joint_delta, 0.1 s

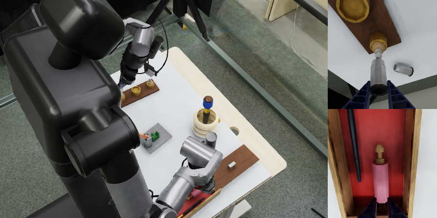R joints -9 -31 18 -101 -27 85 109, 283 -263 61, 0 0 -100, -6 100 0, 15. L joints -47 47 -58 -83 66 93 75, 268 272 111, -31 15 -94, -48 -88 2, 23. Camera -134 -641 1369, 32 47 -83, 83 -56 0

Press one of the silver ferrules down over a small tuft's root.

R500500500500500500500499 L506499500508499488509477
